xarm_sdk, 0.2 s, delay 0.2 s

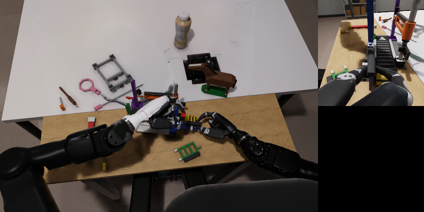R 426 -93 83, 13 93 -33, 99 -14 -2, 12, tips -1 98 169, -1 134 177, -14 100 120, -32 100 120, -50 102 118. L 400 -29 231, -24 -92 -31, 96 -28 10, 10, tips -1 105 161, -4 136 172, 7 102 116, 26 106 115, 44 111 111. Camera 117 64 872, 44 -3 -90, -8 -100 0
right.set_servo_cartesian([426.5, -92.9, 83.1, -176.7, -70.5, 78.7])
right.set_gripper_position(102)
right.move_thumb(-0.5, 97.7, 169.0)
right.move_index(-1.1, 133.7, 177.2)
right.move_middle(-14.3, 100.1, 119.8)
right.move_ring(-32.0, 99.9, 119.6)
right.move_little(-50.3, 102.4, 118.4)
left.set_servo_cartesian([399.6, -29.2, 230.9, 162.8, 70.9, 57.4])
left.set_gripper_position(91)
left.move_thumb(-1.0, 105.2, 161.3)
left.move_index(-3.7, 136.4, 172.1)
left.move_middle(7.3, 102.1, 116.0)
left.move_ring(26.2, 106.3, 114.8)
left.move_little(44.2, 110.9, 111.4)

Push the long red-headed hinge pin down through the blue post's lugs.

right.set_servo_cartesian([426.6, -92.9, 83.2, -176.8, -70.6, 78.7])
right.set_gripper_position(0)
right.move_thumb(-0.6, 97.3, 169.2)
right.move_ring(-32.0, 100.0, 119.4)
left.set_servo_cartesian([422.2, -36.1, 197.5, 173.3, 74.7, 71.1])
left.set_gripper_position(0)
left.move_index(-3.7, 136.1, 172.0)
